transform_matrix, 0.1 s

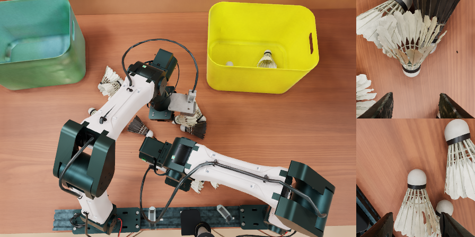R 125 17 90, -1 -3 -100, 93 -38 0, 40. L 312 53 93, -6 -24 -97, -99 14 2, 39. Camera 23 26 908, 32 0 -95, -2 -100 -1
right matrix: 0.375 0.927 -0.009 0.125 0.927 -0.375 -0.027 0.017 -0.028 0.002 -1.000 0.090; gripper: 0.040
left matrix: -0.127 -0.990 -0.055 0.312 -0.960 0.137 -0.243 0.053 0.248 0.022 -0.968 0.093; gripper: 0.039

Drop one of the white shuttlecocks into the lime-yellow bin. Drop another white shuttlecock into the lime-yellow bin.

left matrix: -0.126 -0.991 -0.054 0.312 -0.960 0.135 -0.243 0.053 0.248 0.021 -0.968 0.093; gripper: 0.040
